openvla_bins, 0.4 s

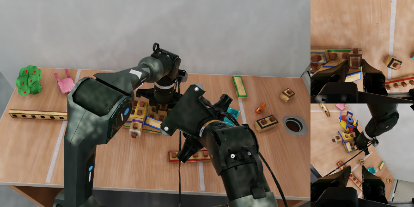R 95 47 593, -10 -7 99, 61 -79 1, 27. L 25 21 808, 0 58 82, 98 17 -12, 31. Camera 712, 0 -58 -81

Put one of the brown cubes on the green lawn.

148 110 114 148 145 119 72 128 128 128 128 128 128 0
